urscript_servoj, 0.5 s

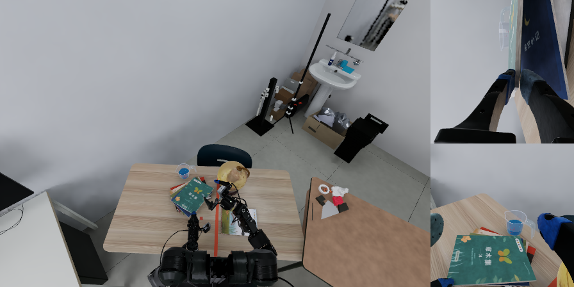R joints 21 19 -30 105 32 14 -24, 352 42 334, 63 78 -5, 78 -63 2, 93. L joints 9 -25 43 85 69 20 42, 290 132 118, 98 5 -21, -21 1 -98, 4. Camera -71 34 1253, 62 -2 -79, 1 -100 3
servoj([0.3632, 0.3362, -0.5252, 1.8292, 0.5584, 0.2477, -0.4196]) # right
rq_move(0) # right
servoj([0.1525, -0.4417, 0.7527, 1.4847, 1.2076, 0.3544, 0.7339]) # left
rq_move(245) # left

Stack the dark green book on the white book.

servoj([0.1717, -0.4732, 0.7423, 1.5770, 1.2069, 0.3295, 0.7514]) # left
rq_move(255) # left
